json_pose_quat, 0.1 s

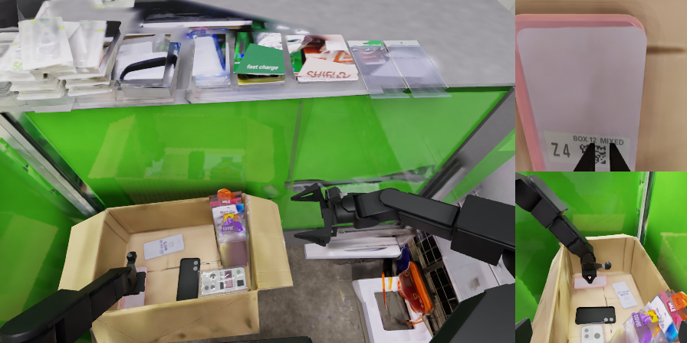R 394 -89 490, 5 98 -21, 100 -5 -2, 99. L 346 439 34, 1 1 -100, 7 -100 -1, 10. Camera 92 50 1140, 56 -6 -83, -6 -100 3
{"right": {"position": [0.394, -0.089, 0.490], "rotation": [0.438, -0.567, -0.532, -0.451], "gripper": 0.099}, "left": {"position": [0.346, 0.439, 0.034], "rotation": [0.005, -0.999, -0.035, -0.003], "gripper": 0.010}}

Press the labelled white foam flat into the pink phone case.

{"right": {"rotation": [0.439, -0.567, -0.531, -0.451]}, "left": {"position": [0.348, 0.434, 0.026], "rotation": [-0.002, -1.000, -0.028, -0.002]}}
